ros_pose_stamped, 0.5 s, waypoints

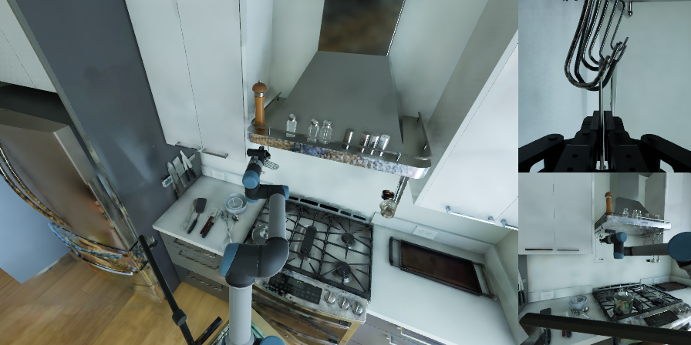R 756 362 653, 98 20 -1, 20 -98 1, 3. Camera -266 -50 1365, 72 30 -63, 39 -92 0
pose: {position: {x: 0.7555, y: 0.3622, z: 0.6529}, orientation: {x: -0.708, y: -0.072, z: -0.700, w: 0.067}}
gripper: {position: 0.0027}

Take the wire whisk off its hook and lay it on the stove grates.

pose: {position: {x: 0.7549, y: 0.3455, z: 0.6683}, orientation: {x: -0.706, y: -0.071, z: -0.702, w: 0.067}}
gripper: {position: 0.0000}
